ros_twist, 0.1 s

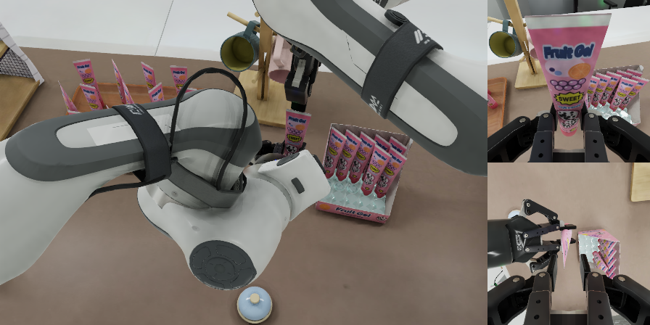R 461 -25 373, 0 0 -100, 98 -22 0, 30. L 462 -24 245, 85 -21 -49, -25 -97 -2, 27. Camera 2 2 851, 57 7 -82, 12 -99 -1

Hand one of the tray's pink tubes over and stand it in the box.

right_twist: {linear: {x: -0.012, y: 0.010, z: -0.038}, angular: {x: 0.00, y: -0.07, z: 0.14}}
right_gripper: {position: 0.030}
left_twist: {linear: {x: 0.000, y: 0.000, z: 0.000}, angular: {x: 0.00, y: 0.00, z: 0.00}}
left_gripper: {position: 0.000}
